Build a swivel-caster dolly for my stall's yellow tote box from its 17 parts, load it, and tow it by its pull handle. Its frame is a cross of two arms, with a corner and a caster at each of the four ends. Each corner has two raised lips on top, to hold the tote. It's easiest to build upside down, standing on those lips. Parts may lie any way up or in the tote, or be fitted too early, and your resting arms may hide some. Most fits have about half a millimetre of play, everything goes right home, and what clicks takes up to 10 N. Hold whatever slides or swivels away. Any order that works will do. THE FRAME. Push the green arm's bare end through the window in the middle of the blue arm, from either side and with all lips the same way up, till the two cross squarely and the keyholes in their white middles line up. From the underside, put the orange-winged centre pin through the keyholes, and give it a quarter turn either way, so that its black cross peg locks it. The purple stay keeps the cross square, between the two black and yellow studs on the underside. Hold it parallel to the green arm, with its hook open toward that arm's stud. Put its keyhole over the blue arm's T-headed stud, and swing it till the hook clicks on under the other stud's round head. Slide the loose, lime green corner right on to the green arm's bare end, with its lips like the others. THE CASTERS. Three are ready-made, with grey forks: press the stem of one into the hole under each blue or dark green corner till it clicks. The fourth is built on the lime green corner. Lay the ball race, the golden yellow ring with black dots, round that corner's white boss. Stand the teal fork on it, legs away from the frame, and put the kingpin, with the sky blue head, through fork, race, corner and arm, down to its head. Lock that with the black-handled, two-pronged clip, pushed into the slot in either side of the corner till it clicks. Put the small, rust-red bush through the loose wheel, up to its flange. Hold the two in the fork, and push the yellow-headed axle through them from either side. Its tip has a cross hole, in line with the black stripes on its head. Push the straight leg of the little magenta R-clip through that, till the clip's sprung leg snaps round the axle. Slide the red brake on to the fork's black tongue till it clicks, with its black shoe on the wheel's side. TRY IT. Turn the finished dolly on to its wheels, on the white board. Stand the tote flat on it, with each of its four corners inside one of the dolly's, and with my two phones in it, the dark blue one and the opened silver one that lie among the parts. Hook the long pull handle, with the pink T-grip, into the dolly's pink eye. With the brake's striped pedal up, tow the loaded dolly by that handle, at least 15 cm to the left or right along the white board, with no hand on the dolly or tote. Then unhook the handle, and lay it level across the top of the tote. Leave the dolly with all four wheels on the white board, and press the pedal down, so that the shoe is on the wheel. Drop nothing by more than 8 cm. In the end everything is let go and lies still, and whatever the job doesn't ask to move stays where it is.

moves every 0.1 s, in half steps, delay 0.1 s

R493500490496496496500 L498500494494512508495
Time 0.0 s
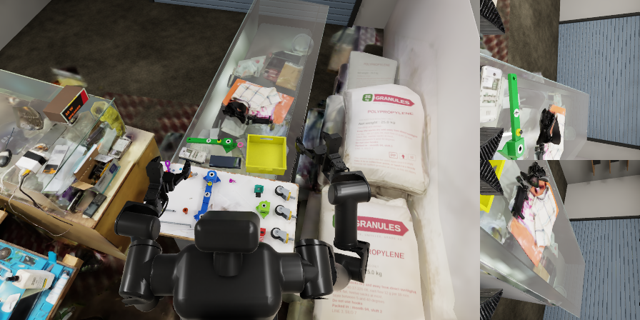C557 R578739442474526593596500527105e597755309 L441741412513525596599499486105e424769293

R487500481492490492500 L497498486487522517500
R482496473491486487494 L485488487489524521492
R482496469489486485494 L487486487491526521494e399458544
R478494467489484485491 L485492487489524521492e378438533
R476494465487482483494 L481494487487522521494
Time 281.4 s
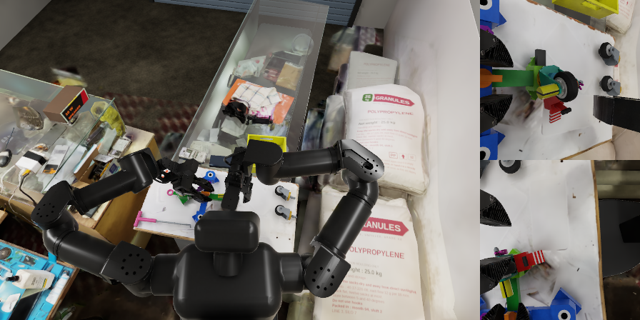C557 R507742365501600502405501531037e591671352 L476759377570571491486501401034e373700324

R548490495502536502495 L476470507
R548492495502536502500e540490464 L478472507
R546496495500536502500 L482476505
R550500495500536502500 L484478505
R550504495502536502500 L488482503
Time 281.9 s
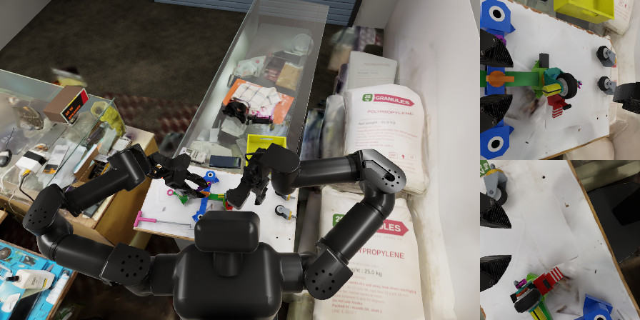C557 R520741364500600502421499561033e601670344 L471753378570571491486501401034e372698321

R551506493502538502500 L492486504
R549510493500538502495 L496492502
R548512495500536502495 L498496500
R548514495500536502495
R549518493500538502500
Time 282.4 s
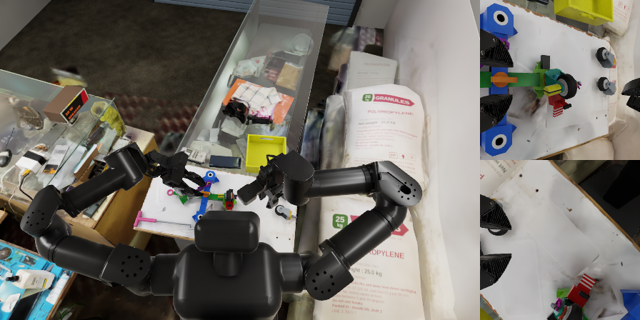C557 R533743362499600502447498585028e609673337 L470752378570571491486501401034e371698320

R549522493500538502500
R549524493500536504500
R547528493500536504500
R547530493498536502500
R547532491498536502500
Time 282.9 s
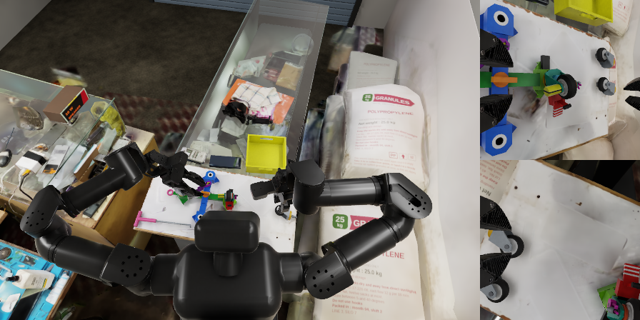C557 R546750361498600502479497598027e616679331 L470752378570570491486501401034e371698319

R549534493498538504500
R545532493498534504500
R534528494500528502500e515516479
R526524496500524502500e509500483
R516508505500514502500
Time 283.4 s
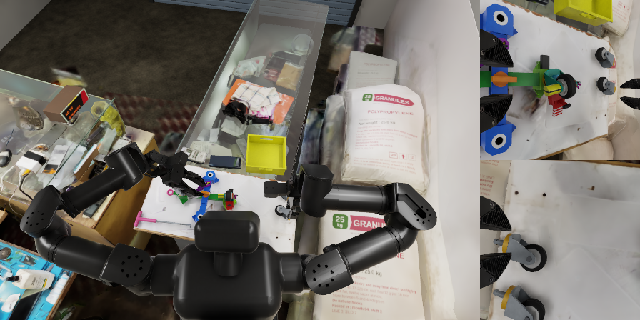C557 R556759358497600502507498600027e620684325 L470752378570570491486501401034e371698319

R516506503500512502500
R516510501500512502500
R516510499500512500500
R512510499500512500500e502492492
R512506503500510500500
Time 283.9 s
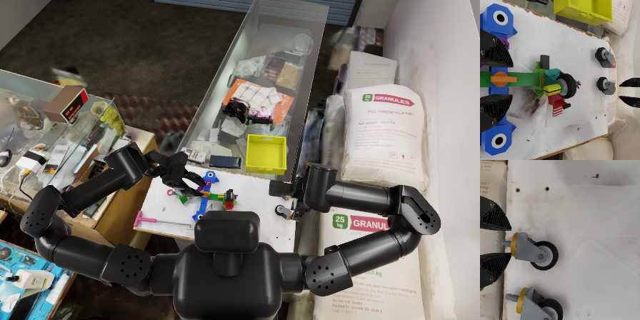C557 R560761358497600503517498599027e622684322 L470752378570570491486501401034e371698319

R512506503500510502500
R512508501500510502500
R510508501498508502500
R506504500
hold
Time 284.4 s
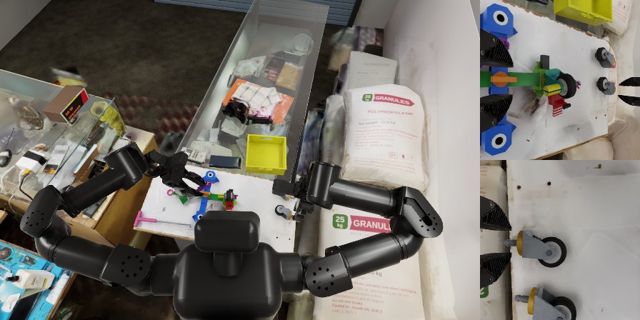C557 R562763358496600502523499597027e622685321 L470752378570570491486501401035e371698319

Re498490500
Re498490500
hold
hold
hold
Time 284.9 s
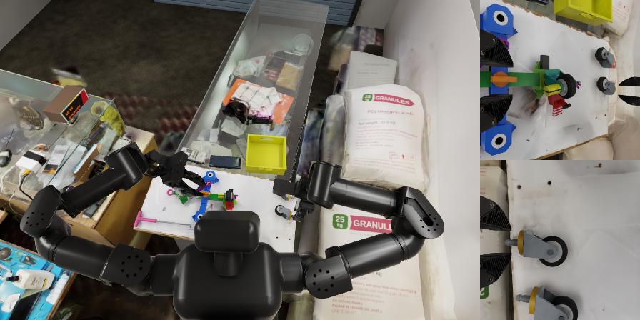C557 R562763358496600502523499597027e622684320 L470752378570570491486501401035e371698319

R498514502
R498528502
R498530496
R498524496498500498500
R498518498e496490508
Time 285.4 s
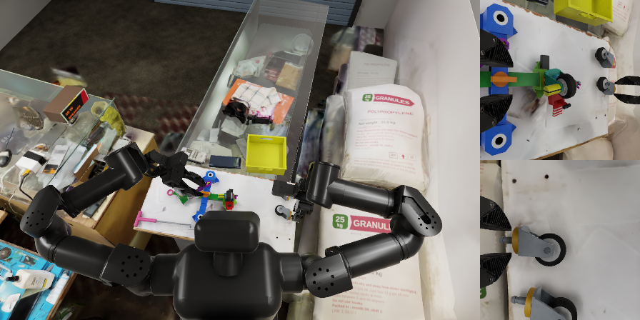C557 R562768359496600503523498597027e622685321 L470752378570570491486501401035e371698319

R498516498e496488502
R500514500
R500516500
R500510498
R500508498
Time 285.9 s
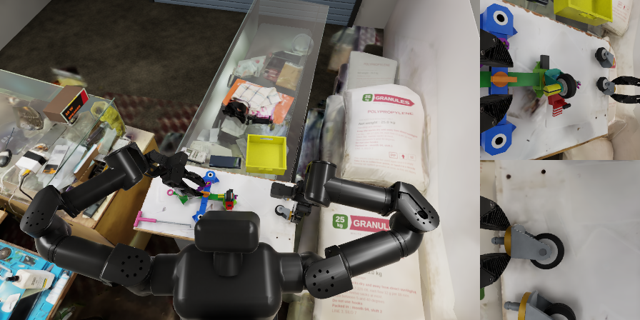C557 R562771359496600502523499597027e621684322 L470752378570570491486501401035e371698319

R500508500e498486498
R500506498500500500473e498486498
R504500500500502500473
R500500500500500500482
R500500498500500500491
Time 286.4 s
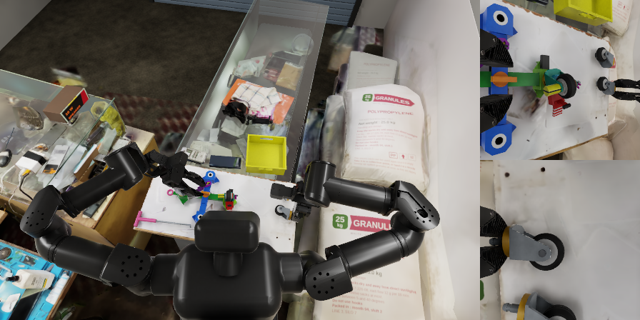C557 R562772359496600502523499597010e621683322 L470752378570570491486501401035e371698319

R500500498500500500491
R500500500500500500491
hold
hold
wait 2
R490474505498498504491 L504494502
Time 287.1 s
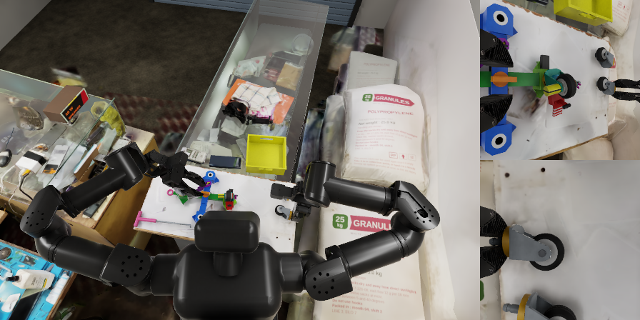C557 R562772359496600502523499597010e621682322 L470752378570570491486501401035e371697320

R477448511496496508491 L508488506500498504500
R458450530493494516491 L511480511500498506500
R444464537489490521491 L515474511500500506500
R454478531491492517491 L513476511500500506500
R454480527491492517491 L517472515502498508508
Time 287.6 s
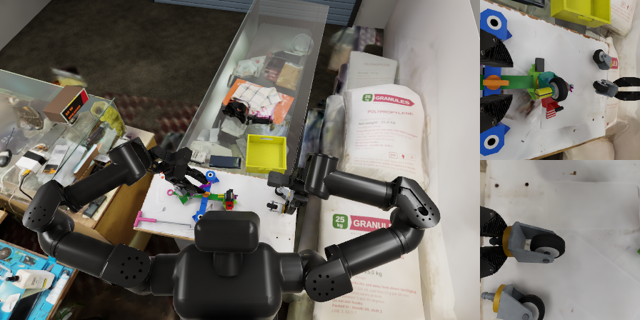C557 R551762364483598493516510598010e619679325 L473747379567573491487500401035e374695325

R444476529487490521491 L521464519501498510508
R454480527489492517491 L519466517502500508506
R454482529489494517491 L519464519502498508507
R444478531487492521491 L523458521499498512505
R452480529491492519491 L523460519501498510500
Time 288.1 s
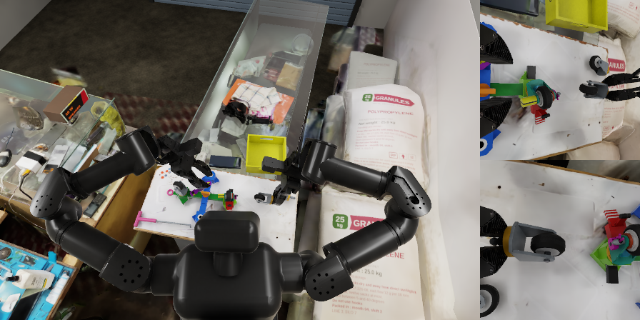C557 R537756370466592479504524597010e615677331 L478738383560579491488498401045e379689333

R452480529491492519491 L523460519502498508505
R444476531489492521491 L523458521501498510500
R450478529491494519491 L521460519501498510500
R450478527491494521491 L521462519501498510500e538480532
R444476529491492523491 L521462519499498510500e542478535
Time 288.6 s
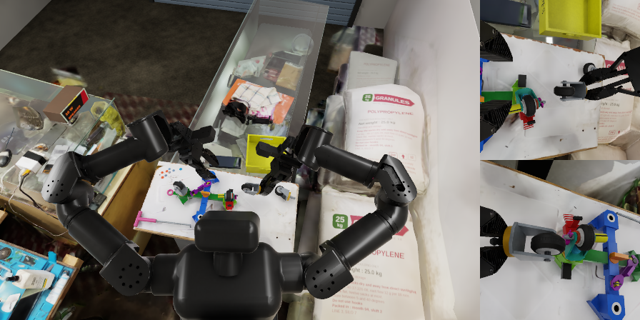C557 R523750377451582469492532595010e609678339 L483728388553584492489498401049e389682342

R450480527491492519491 L521466515500498506500
R448480527491494521491 L515470517502498506500
R446478529491494523491 L513474515502498508500
R452480527491494519491 L513478515502498506500
R473488516495498512491 L505490510
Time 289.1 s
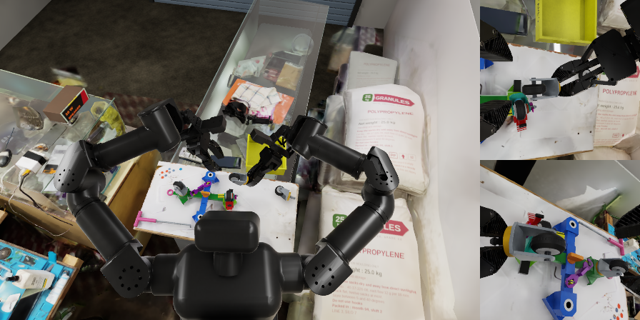C557 R510745383439568459479536591010e603682347 L488721390548587493490498401049e396676347

R477490513497498510491e489520513 L502496506
R473488512495498512491 L500498504500498504500
R473488512497496512491 L502498504
R479490511497498510491 L500500506
R483492509498498508491 L498500506
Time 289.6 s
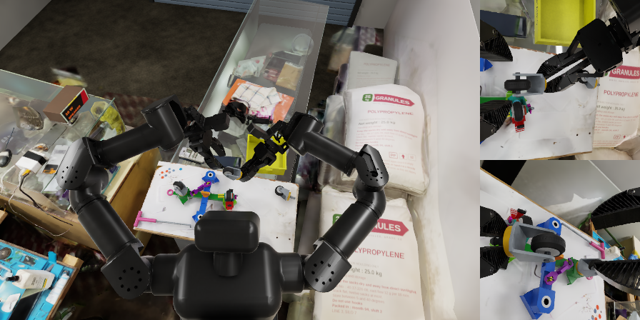C557 R505742386435562456474537589010e599685351 L489719391547588493490498401049e398674348

R486494505498498506491 L500500504
R486492507498498506491 L502500504
R486492507498498506491 L500500504
R486492507498500506491 L500500504
R490494503 L500500504
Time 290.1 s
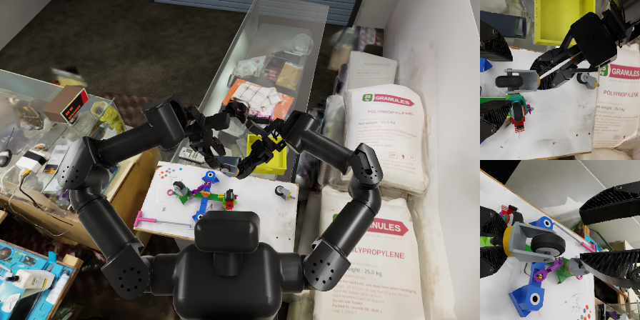C557 R502741388433558454472537588010e597686353 L489719391547588493490498401049e399674349

R494496502
R496498500
hold
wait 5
L510522499498498502500
L518542495496496502500
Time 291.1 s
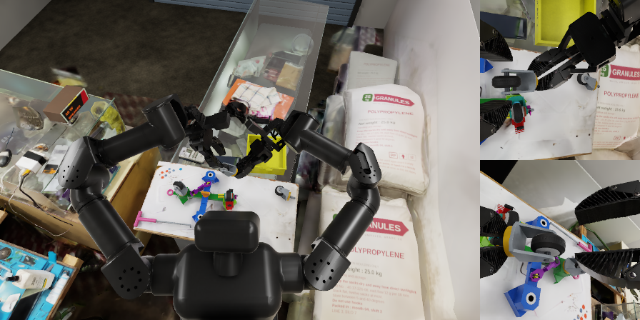C557 R501741388432557454471537588010e596687353 L489720392546588494492498400049e399675349

L517532491
L514526493496498498500
L516526495
L515530491496498500500
L512520493
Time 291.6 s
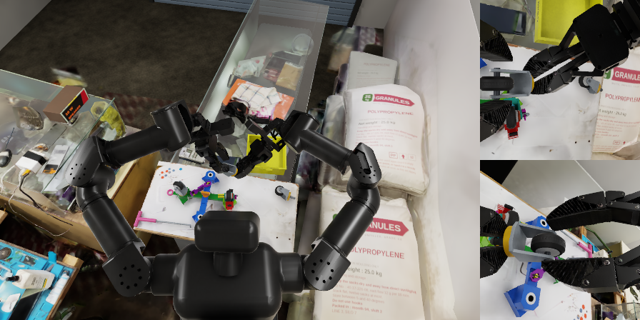C557 R501741388432557454471537588010e596687353 L493729391547588493495495400049e401679352

L510516495
L510514495
L510514493
L508512494
L508510494
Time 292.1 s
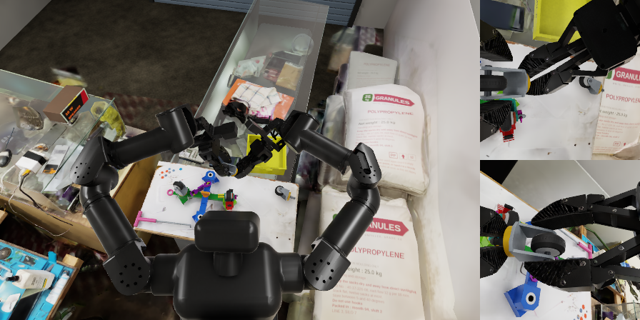C557 R501741388432557454471537588010e596687353 L495732391547588493495494400049e403681353

L508510494
L506508494
L504504496498500500460
L504502496498500500460
L502500498500500498460
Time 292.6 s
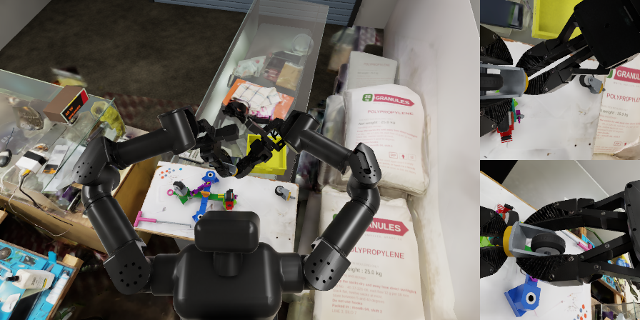C557 R501741388432557454471537588010e596687353 L496734390546588492495494400041e403682354

L502500498500500498460
L502500498500500500460
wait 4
R500498500500500502514
R500498500500500502512
R500500500500500500510
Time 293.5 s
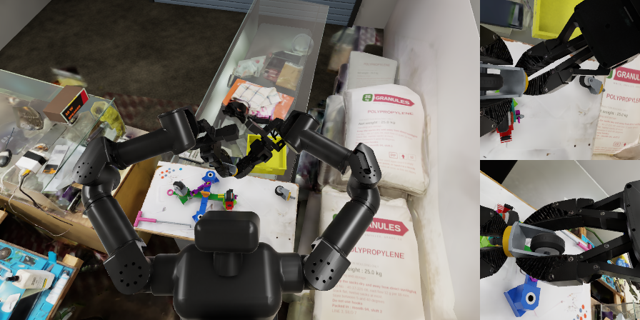C557 R500741388432556454471537588017e596687353 L496734391547588493496494400041e403682354

hold
hold
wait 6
R512492507 L496502498
R519484513 L492504496
R533482518500502496500 L490508493
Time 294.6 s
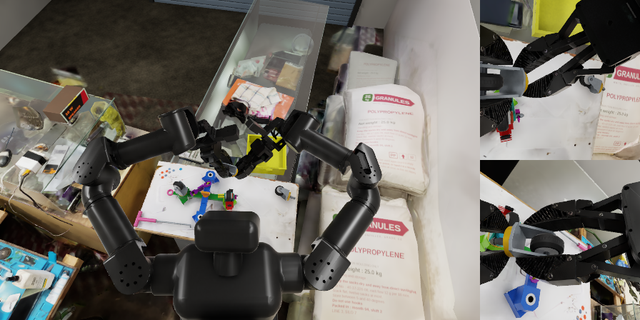C557 R502739389432557453471537588020e597686352 L496735390546588492495494400041e403682353

R543484517502502492500 L490508495
R556500505505506482500 L480516499504504508490
R565516492508510472500 L470522506509508517490
R545512487507506478500 L476518505507506512490
R545512487507506478500 L477514511507506516490
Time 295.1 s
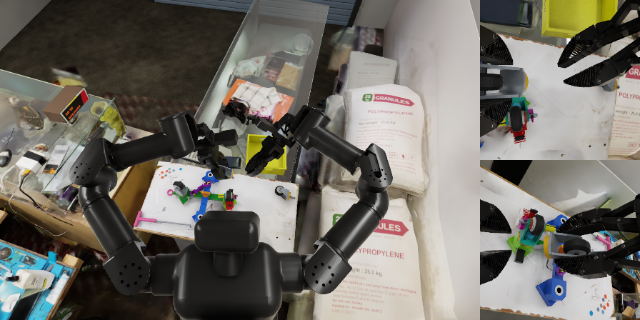C557 R514739390439568459480537591020e601682348 L491738389541591494492496400041e402681353

R559522483508510472500 L473516520511510525490
R545514487507508480500 L483512515509508519490
R543516487507508480500 L479512517509508519490
R559524483510510473500e524498473 L473516522511512525490
R545518487507508480500e519502481 L481514517507508520490
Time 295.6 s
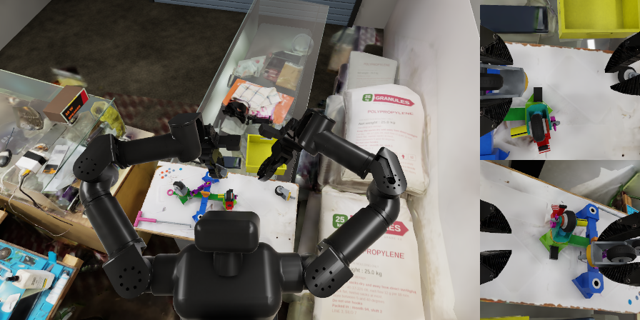C557 R528744387452582469496533594020e606677342 L486741393523597498484502401041e406675353

R539516486507508482506 L479514517507508520490
R555526483510510475506 L473514522509510525490
R545520487509508481500 L477512517507508518490
R543524485509508483500 L479510517507508518490
R557532485511512477500 L475514521507510524490
